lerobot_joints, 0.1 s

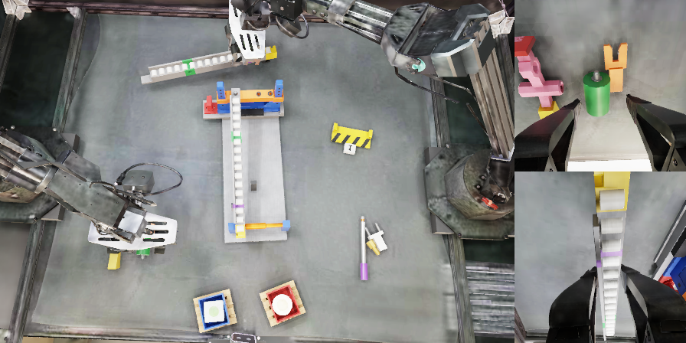R joints -32 42 -32 9 71 131, 274 45 62, -4 21 -98, -97 -24 -1, 21. L joints -22 5 41 -9 43 -108, -142 203 24, -13 2 -99, 3 -100 -3, 47. Camera -209 -11 784, 29 0 -96, 3 -100 1
{"right_j1.pos": -31.7, "right_j2.pos": 42.4, "right_j3.pos": -32.0, "right_j4.pos": 9.2, "right_j5.pos": 70.5, "right_j6.pos": 131.4, "right_grip.pos": 28, "left_j1.pos": -22.0, "left_j2.pos": 5.2, "left_j3.pos": 41.5, "left_j4.pos": -9.3, "left_j5.pos": 43.2, "left_j6.pos": -108.1, "left_grip.pos": 64}

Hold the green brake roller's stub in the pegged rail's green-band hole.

{"right_j1.pos": -31.7, "right_j2.pos": 42.4, "right_j3.pos": -32.0, "right_j4.pos": 9.2, "right_j5.pos": 70.5, "right_j6.pos": 131.4, "right_grip.pos": 0, "left_j1.pos": -22.2, "left_j2.pos": 5.5, "left_j3.pos": 42.7, "left_j4.pos": -9.4, "left_j5.pos": 42.3, "left_j6.pos": -107.6, "left_grip.pos": 65}
